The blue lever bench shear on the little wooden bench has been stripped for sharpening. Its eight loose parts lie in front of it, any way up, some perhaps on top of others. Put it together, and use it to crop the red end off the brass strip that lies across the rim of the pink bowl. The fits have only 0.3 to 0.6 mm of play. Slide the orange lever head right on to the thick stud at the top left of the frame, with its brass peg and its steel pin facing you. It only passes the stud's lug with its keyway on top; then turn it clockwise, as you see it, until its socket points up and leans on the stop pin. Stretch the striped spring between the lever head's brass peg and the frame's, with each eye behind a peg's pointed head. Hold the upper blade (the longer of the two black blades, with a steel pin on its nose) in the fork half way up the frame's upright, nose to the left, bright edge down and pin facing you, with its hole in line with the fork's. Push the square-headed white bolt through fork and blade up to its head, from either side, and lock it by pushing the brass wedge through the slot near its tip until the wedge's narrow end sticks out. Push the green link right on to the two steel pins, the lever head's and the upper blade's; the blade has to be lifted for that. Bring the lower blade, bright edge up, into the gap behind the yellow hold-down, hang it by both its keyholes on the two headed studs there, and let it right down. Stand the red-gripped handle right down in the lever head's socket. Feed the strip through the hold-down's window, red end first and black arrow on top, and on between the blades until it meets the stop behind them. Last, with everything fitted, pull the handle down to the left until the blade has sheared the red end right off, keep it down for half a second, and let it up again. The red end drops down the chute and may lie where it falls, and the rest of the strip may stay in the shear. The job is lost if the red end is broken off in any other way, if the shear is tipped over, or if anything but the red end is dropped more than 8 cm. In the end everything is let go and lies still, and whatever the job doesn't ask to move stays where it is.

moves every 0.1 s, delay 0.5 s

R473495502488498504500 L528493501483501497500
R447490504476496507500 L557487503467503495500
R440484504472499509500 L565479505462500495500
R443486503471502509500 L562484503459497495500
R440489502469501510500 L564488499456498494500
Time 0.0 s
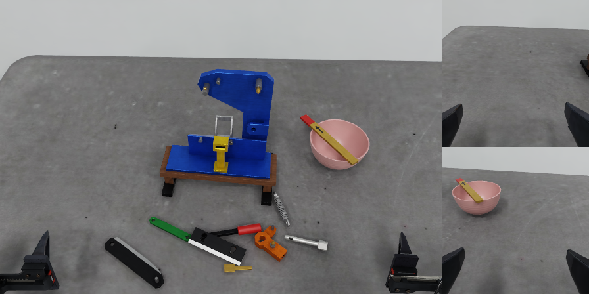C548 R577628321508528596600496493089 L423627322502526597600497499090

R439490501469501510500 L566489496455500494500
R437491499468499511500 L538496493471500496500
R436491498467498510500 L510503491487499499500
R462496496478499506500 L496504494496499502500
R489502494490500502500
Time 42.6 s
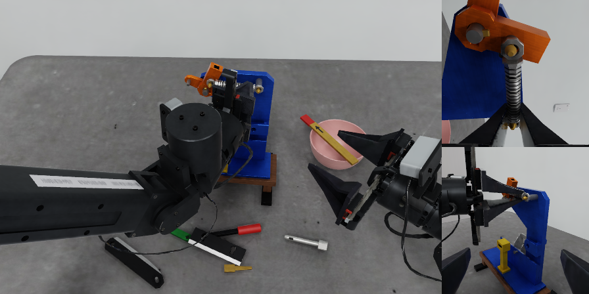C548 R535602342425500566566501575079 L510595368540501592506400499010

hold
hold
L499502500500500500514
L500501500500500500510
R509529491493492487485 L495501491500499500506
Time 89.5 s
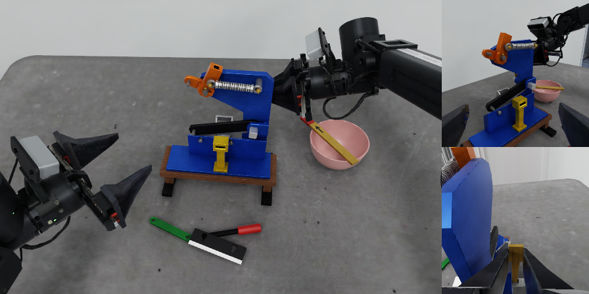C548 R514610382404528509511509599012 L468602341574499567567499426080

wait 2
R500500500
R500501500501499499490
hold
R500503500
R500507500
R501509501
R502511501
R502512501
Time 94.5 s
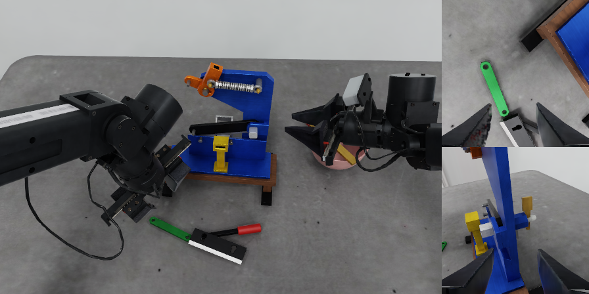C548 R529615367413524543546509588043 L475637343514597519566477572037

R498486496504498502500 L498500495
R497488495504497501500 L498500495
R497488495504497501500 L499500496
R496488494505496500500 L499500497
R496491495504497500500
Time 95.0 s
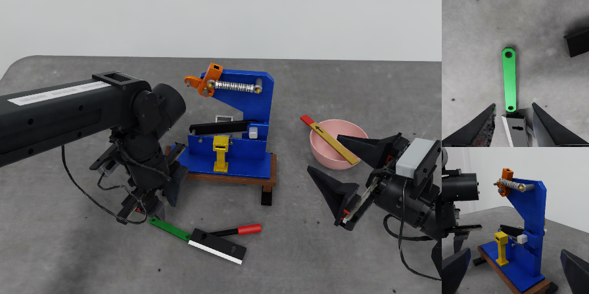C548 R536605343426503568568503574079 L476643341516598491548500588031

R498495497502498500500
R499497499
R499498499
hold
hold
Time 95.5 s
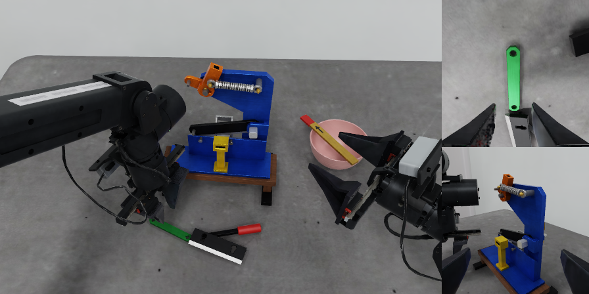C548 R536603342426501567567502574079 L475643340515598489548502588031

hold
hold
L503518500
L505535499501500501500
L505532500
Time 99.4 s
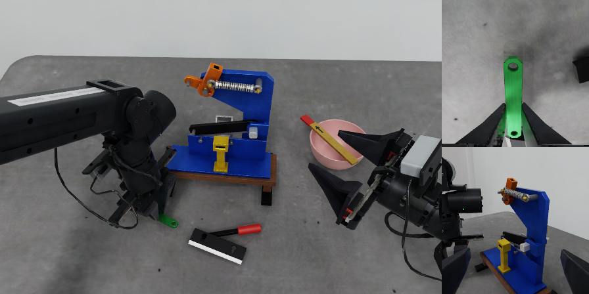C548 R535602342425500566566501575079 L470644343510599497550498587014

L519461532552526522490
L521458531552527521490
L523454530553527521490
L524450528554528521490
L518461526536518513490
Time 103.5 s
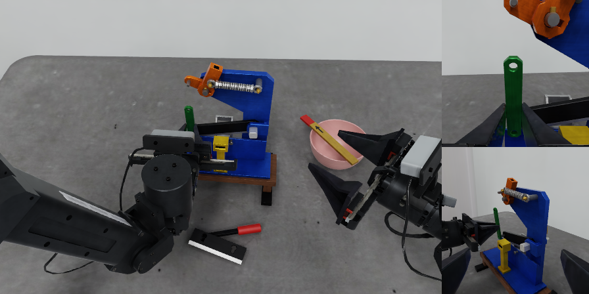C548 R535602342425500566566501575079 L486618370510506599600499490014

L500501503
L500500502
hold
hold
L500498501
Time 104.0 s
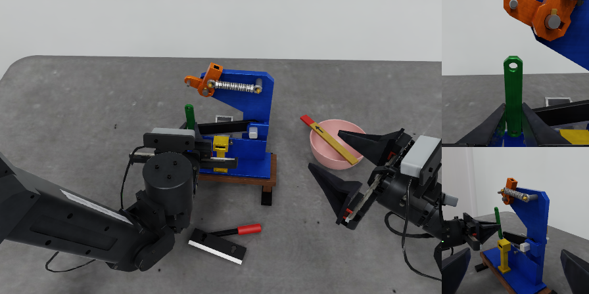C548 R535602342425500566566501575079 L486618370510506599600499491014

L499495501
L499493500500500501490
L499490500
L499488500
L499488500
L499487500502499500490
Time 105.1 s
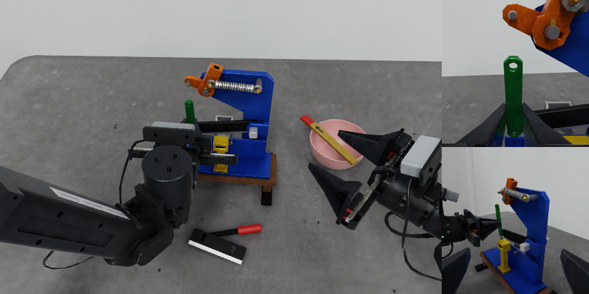C548 R535602342425500566566501575079 L486616371510507599600500490014

L501487499501500499490
L501487499501500498490
L501487499
L501490499
L501492500
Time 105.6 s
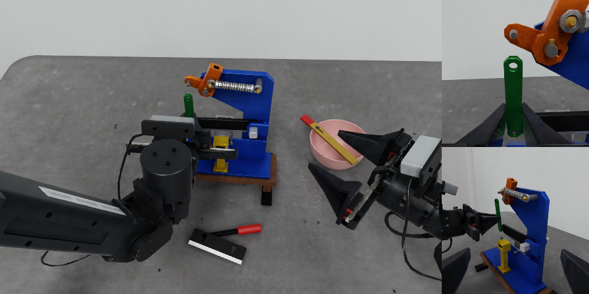C548 R535602342425500566566501575079 L486612370509507599600500491014

L501493500
L500494499
L500494499
L501494499
L501494499
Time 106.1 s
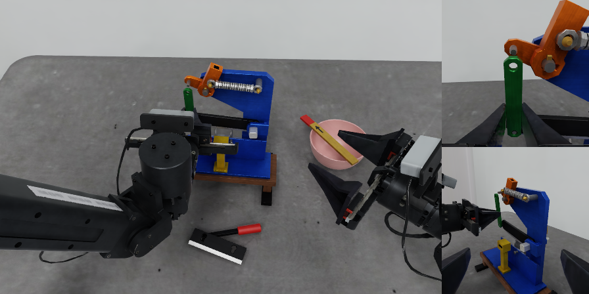C548 R535602342425500566566501575079 L486609370509507599600500491014

L500496500
L500497500
hold
hold
hold
hold
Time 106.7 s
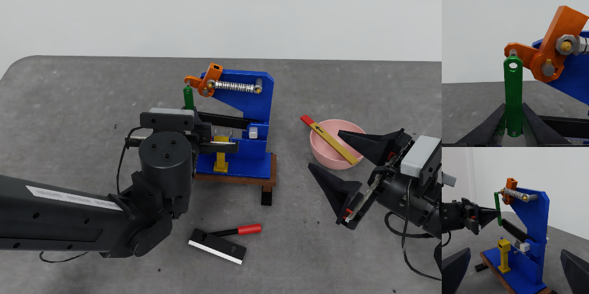C548 R535602342425500566566501575079 L486608370509506599600499491014

L500499501498500500490
L500499502495500500490
L500501501496500500490
L499504500
L499504500
L499503500
L499504500
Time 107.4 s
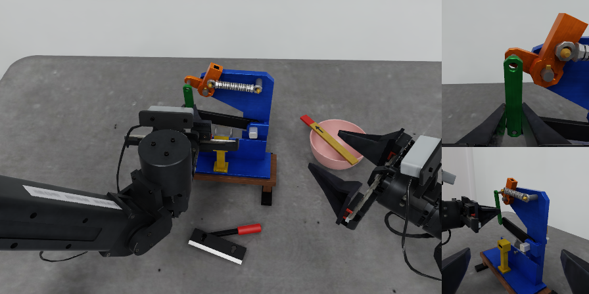C548 R535602342425500566566501575079 L486607370509507599600498491014

L499503500
hold
hold
hold
hold
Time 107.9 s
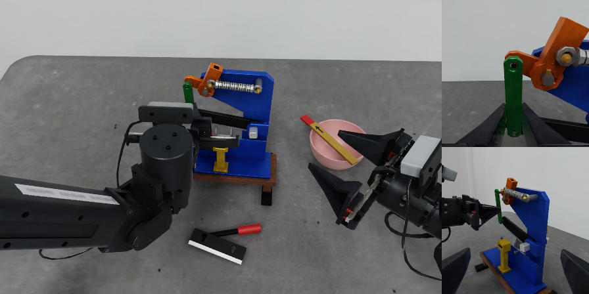C548 R535602342425500566566501575079 L486607371509509599600498491014

hold
L500500501498500500490
L500500502496500501490
L501499504496499501490
L501498507
L500500500
L500500500
hold
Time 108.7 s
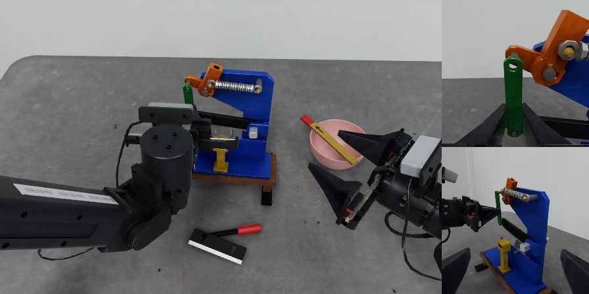C548 R535602342425500566566501575079 L486608371509511599600498491014

hold
hold
L501497500
L501496499500501499490
L501497499
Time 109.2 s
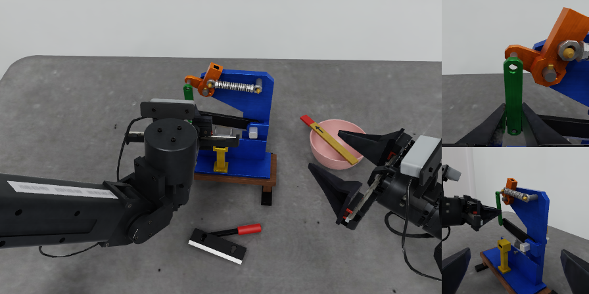C548 R535602342425500566566501575079 L486608371508514599600499492014

L501498500
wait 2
L501499500498499500490
L501499500495497500490
L501499503496497500490
L500500505
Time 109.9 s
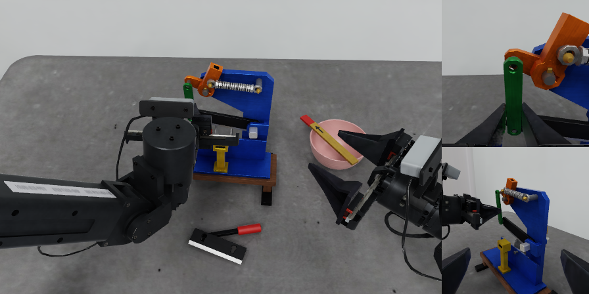C548 R535602342425500566566501575079 L486607371509514599600498491014

L501500507
L501499509
L501499506
L501500503
L500500500
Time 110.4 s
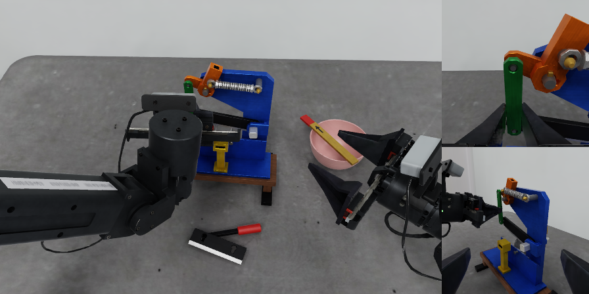C548 R535602342425500566566501575079 L486607371507518598600498493014

hold
hold
hold
L501500500499501500490
hold
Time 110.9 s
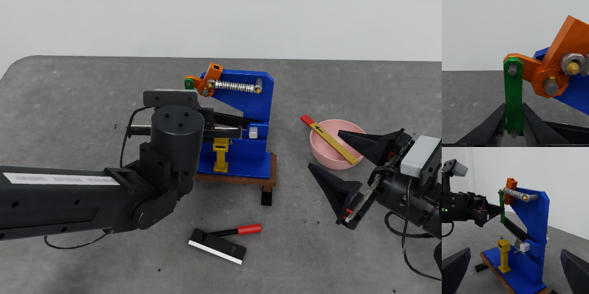C548 R535602342425500566566501575079 L486607373506519598600498494014

L501501501
L501500503
L501500503
L500500500500500500490
hold
L500500499
L499500499
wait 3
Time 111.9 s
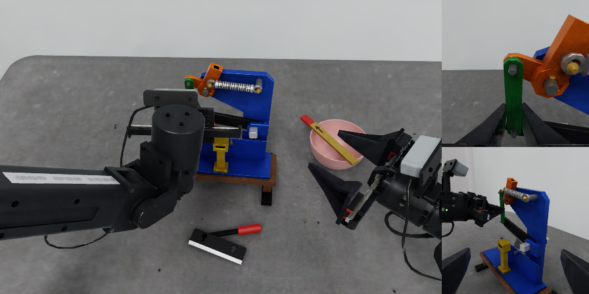C548 R535602342425500566566501575079 L486607373506519598600498494014

L500500499499501500490
hold
L500501501
L500501502
L500500502
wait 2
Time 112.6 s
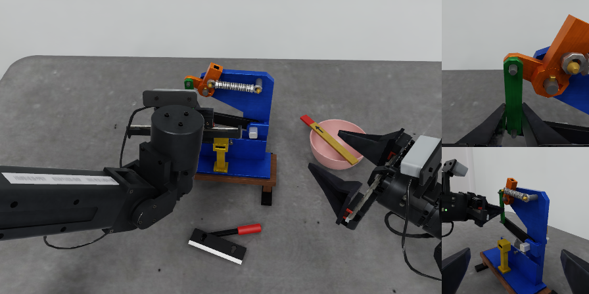C548 R535602342425500566566501575079 L486607373507519598600498493014

hold
R528500495500505500500 L500500501501499500490
R555501490500511500500
R567503486499513500500
R567504485498512501500 L501500501
R538503490498507501500 L501500501502500500514
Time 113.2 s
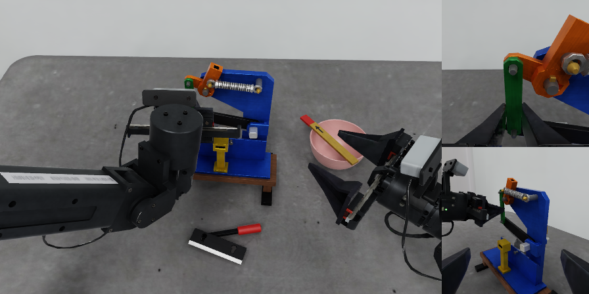C548 R535602342425500566566501575079 L486607373507520598600498493014

R510501495 L500500501502500500510
R499501498 L500500500501500500507
R500502499 L500505498
R500502499 L500506498
R500502499 L500505498
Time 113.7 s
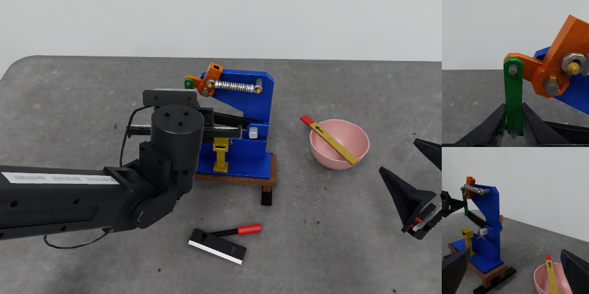C548 R562601338439500579579500561079 L486607373507519598600498494015

R500502499 L499501482
L497497465
L506512455487486488506
L515531453474471476506
L516549448465464472509
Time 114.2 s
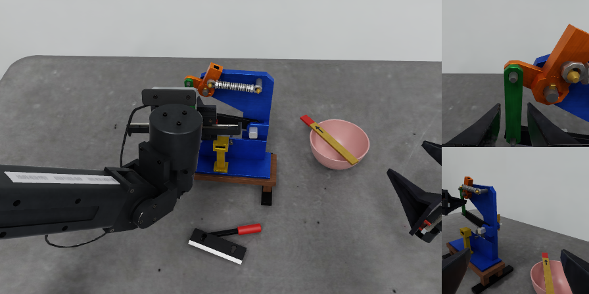C548 R563601337439500579579501561079 L486606373507517598600497494023

L510557446462461472507
L507557443462459472510
L510555441462458472507
L513551441462458472509
L516549442463459472507
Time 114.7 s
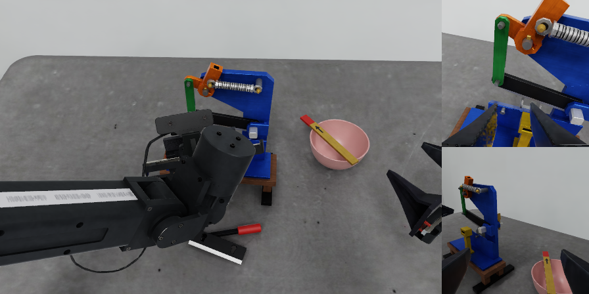C548 R563602337439500579579501561079 L493612357494538592597481514029

L509529463477474483500
L501510485491488494500
L496500498498496500500
L495500499
L495500499
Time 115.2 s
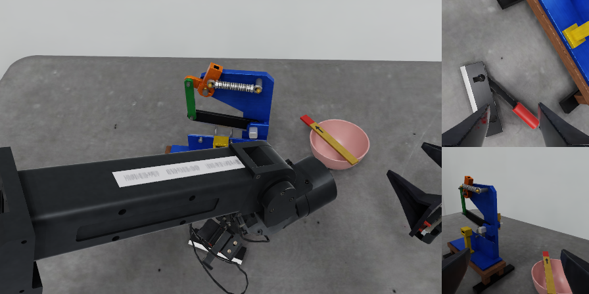C548 R563602337439500579579501561079 L503637332481589542554473580044

L495500499
L496500500
L497500500
hold
hold
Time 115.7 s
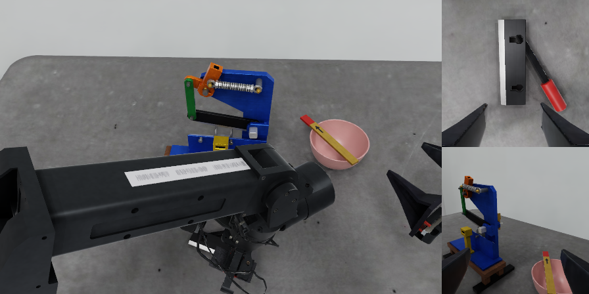C548 R563602337439500579579501561079 L505642325486595527538480590046

hold
L497517506500500502500
L495534511499500503500
L496532511
L499520508
L502508505
L501506503
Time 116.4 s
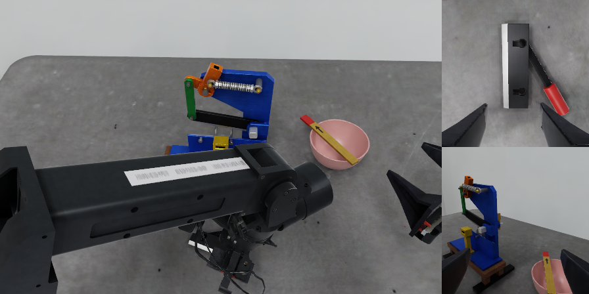C548 R563602337439500579579501561079 L503644325484595526537481591046

L500504502
L501503502
L501503502
L501503502
L501503502
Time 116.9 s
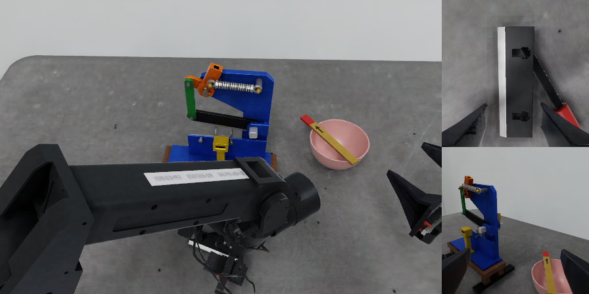C548 R563602337439500579579501561079 L502653328483595525537483591046

L501502502
L500502501
L500502501
L500500502
L500497502
L500498501500500500460
L500498501500500500460
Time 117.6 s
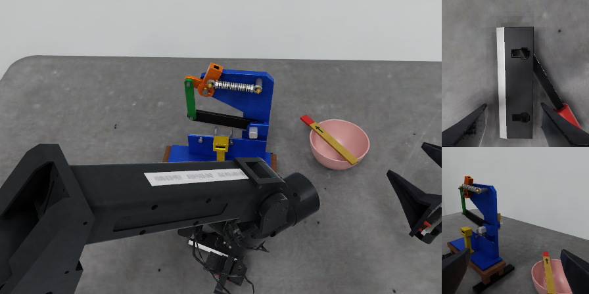C548 R563602337439500579579501561079 L502653328483595525538483591046

L501498500500500500469
L501497500500500500472
L501497500500500500472
L500497500500500500472
L500498499
L500498499
L500498499
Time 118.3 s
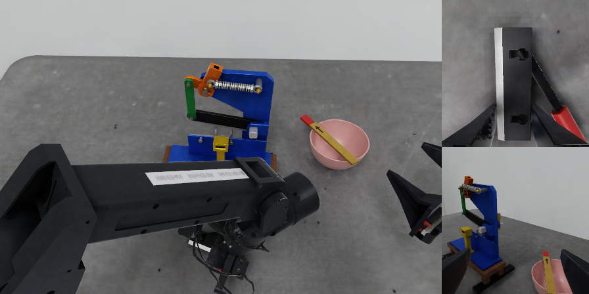C548 R563602337439500579579501561079 L502653329482595525538483591030

hold
hold
hold
hold
L500479500
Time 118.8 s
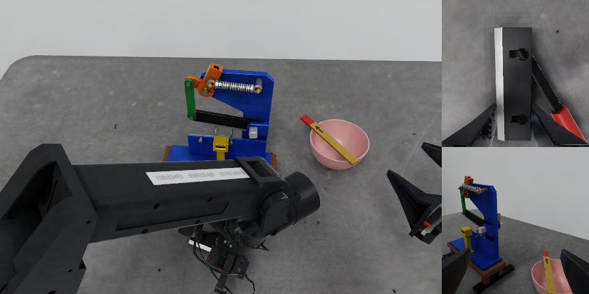C548 R563602337439500579579501561079 L502653329482595525538483591030

L500459499
L481462509504513515490
L462476518507526532490
L450487524509534543490
L452487526509536545490
L458485528510537545490
L464481530511537544490
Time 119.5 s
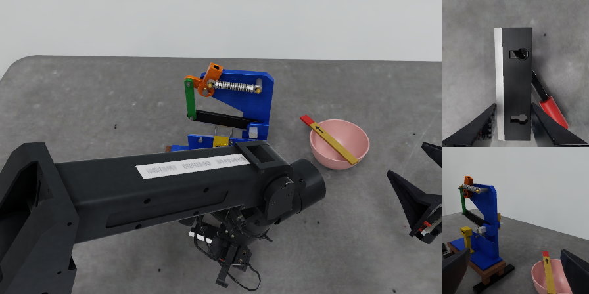C548 R563602337439500579579501561079 L501642330480594528542483589030

R473500505501494500500 L471478532512537543490
R445499510501488500500 L476478532512536542490
R433498513501487500500 L483477532512536542490
R434496515502488499500 L492478532512534539490
R462497511502494499500 L500477524510522526490
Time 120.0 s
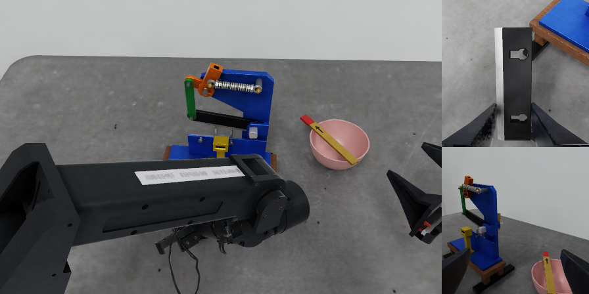C548 R563602337439500579579501561079 L480637340449562560584521550030

R489497506 L502473523511524528490
R500497503 L501474525512531534490
R499497502 L504472528513536539490
R500497502 L509470526514538540490
R500497501 L513471524514539540490
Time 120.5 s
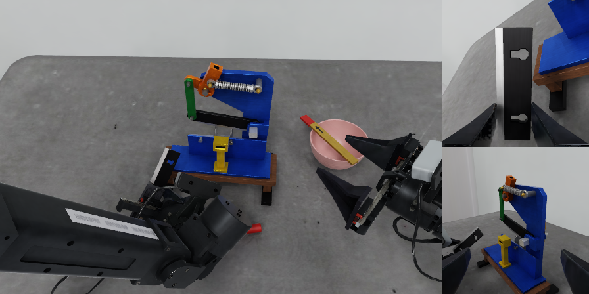C548 R537602340424501565565503576079 L471634350462527588575565512030

L514475522514539541490
L516482523511526525490
L519490524507513510490
L514495514504505502490
L505497504502503500490
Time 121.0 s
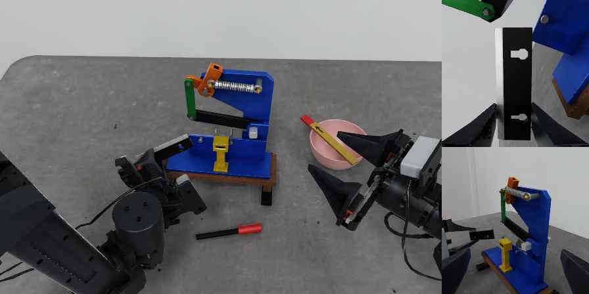C548 R535602341424500565565501576079 L470627363508505600521597493030

L501496499502502499490
L501496499502502499490
L501496499
L501496499
L501496499
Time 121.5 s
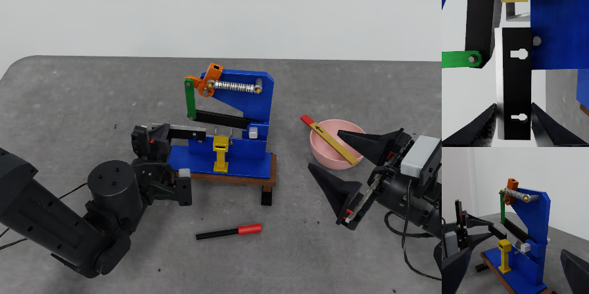C548 R535601341424500565565501576079 L475624372528502596498600498030

L501496499
L500496499
L500497500
hold
hold
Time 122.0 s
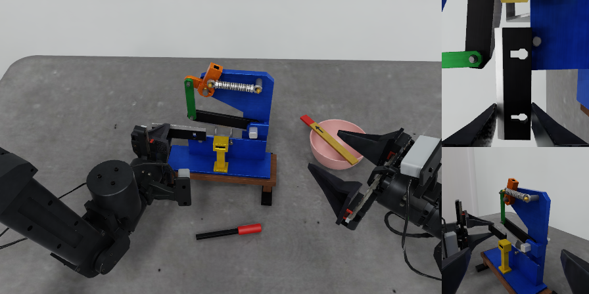C548 R535602341424500565565501576079 L475624372530502595498600499030

hold
L507498499
L514499498501500498490
L519500496
L519501496
L518500497
L517503498
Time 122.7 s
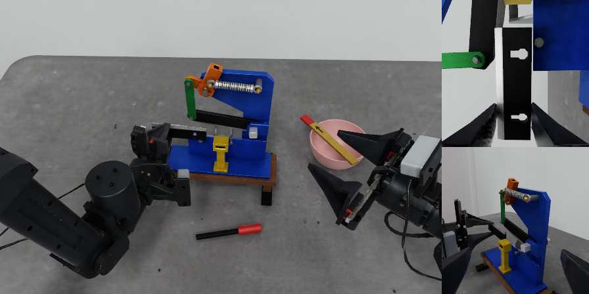C548 R535602341424500565565501576079 L476623372530500595499600500030

L513505498
L507504499
L506503499
L507503499
L509503499
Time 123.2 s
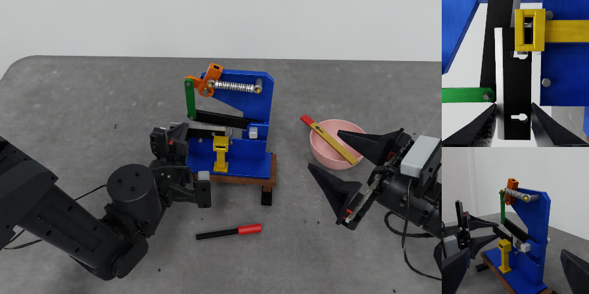C548 R535602341424500565565501576079 L485622370531498595500600502030

L508504499
L507504499
L506504499
L504503499
L502503499
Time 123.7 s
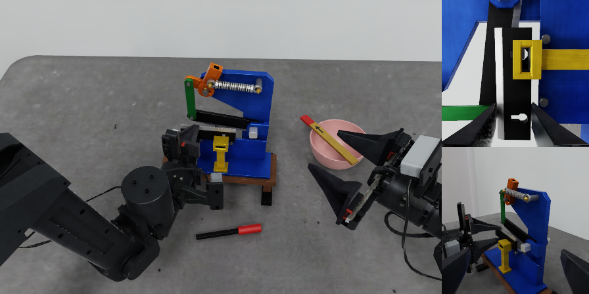C548 R535602341424500565565501576079 L489622370531498595500600502030

L501503500
L501503500
L501503500
L500502500
hold
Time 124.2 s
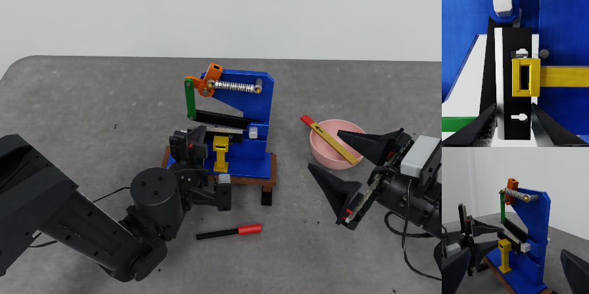C548 R535602341424500565565501576079 L491622369531498595500600502030

hold
hold
hold
L500500499
L500501498
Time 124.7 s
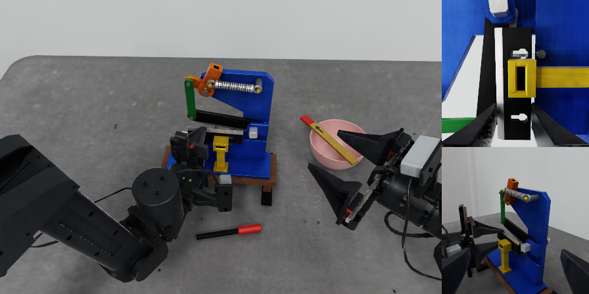C548 R535602341424500565565501576079 L492623369530499595500600501030

L500503499
L499505499
L499507499
L499506499
L499506500
L499505500
L499503500
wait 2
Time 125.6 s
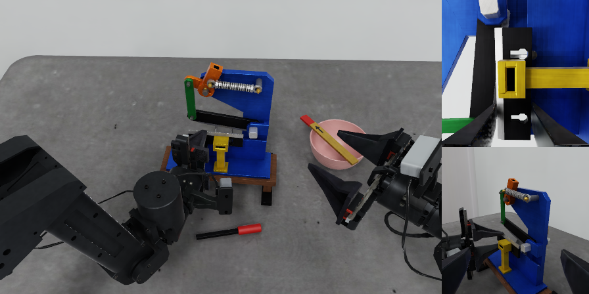C548 R535602341424500565565501576079 L492625369530500595499600500030

hold
hold
hold
hold
hold
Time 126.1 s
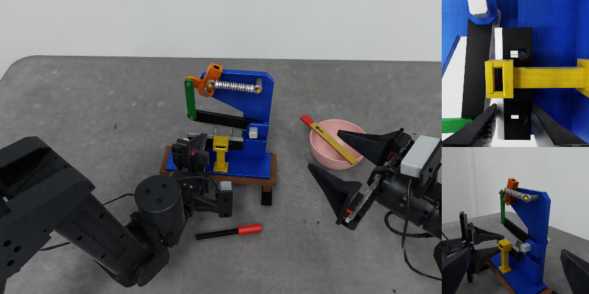C548 R535602341424500565565501576079 L492627369530500595500600500030

hold
hold
hold
L500500501
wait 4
L501500501
hold
hold
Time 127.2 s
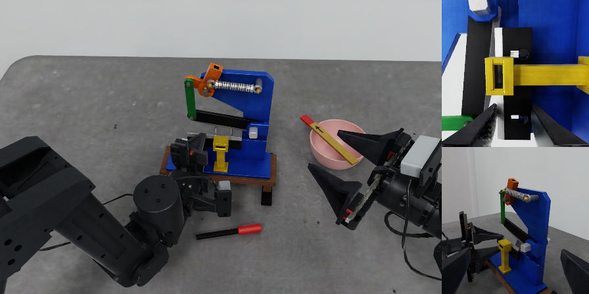C548 R535601341424500565565501576079 L491627369530499595500600501030

hold
hold
hold
L500501500
L500502499499499500490
L500501500
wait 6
